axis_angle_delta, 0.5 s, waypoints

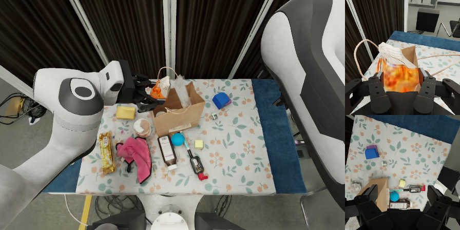R 469 -267 442, 0 0 -100, -94 -34 0, 80. L 502 47 341, 29 -76 -58, -94 -35 -1, 52. Camera 198 -21 880, 39 3 -92, 4 -100 -1

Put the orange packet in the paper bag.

right position: 0.0 0.0 0.0; rotation: -0.91 0.07 -0.41 0.1; gripper: 8.0
left position: 0.9 -1.6 -4.4; rotation: -0.41 0.71 0.57 1.1; gripper: 1.3
